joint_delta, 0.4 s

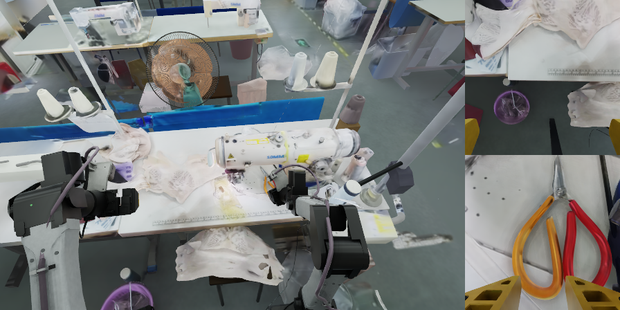R joints -5 103 48 5 -15 -23, 428 -226 45, 66 20 -72, 37 -93 8, 32. L joints 14 76 99 -83 6 12, 271 282 324, 50 3 -87, 2 -100 -2, 94. Camera -52 -22 871, 64 -4 -77, -8 -100 -2

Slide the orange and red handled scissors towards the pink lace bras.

R487571541530490489499
